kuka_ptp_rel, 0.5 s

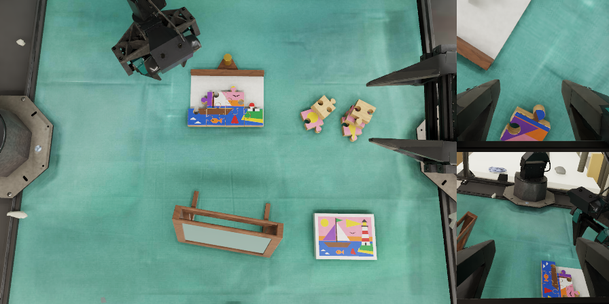R joints 1 -53 71 0 -15 -10, -3 -177 269, -2 100 -5, 99 3 16, 65. L joints 35 13 24 -21 56 103, 156 129 45, -25 -15 -96, -55 83 1, 49. Camera -133 8 664, 19 1 -98, 1 -100 0

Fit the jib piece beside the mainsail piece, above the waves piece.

L: PTP_REL {A1 4.40, A2 4.00, A3 -5.55, A4 1.60, A5 8.00, A6 16.92}
